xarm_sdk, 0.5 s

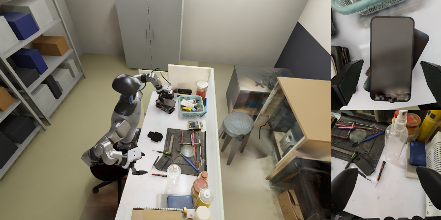R 162 -279 215, 75 30 -59, 35 -94 -3, 82. L 154 310 92, 43 -6 -90, -16 -99 -1, 82. Camera 331 -650 1002, -13 68 -73, 98 18 0
right.set_servo_cartesian([162.5, -279.4, 215.4, -177.5, -54.1, 18.7])
right.set_gripper_position(850)
left.set_servo_cartesian([153.9, 310.4, 92.3, -179.5, -25.9, -9.6])
left.set_gripper_position(850)

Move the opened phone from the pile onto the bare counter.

left.set_servo_cartesian([154.3, 309.7, 90.6, -179.5, -26.0, -9.9])
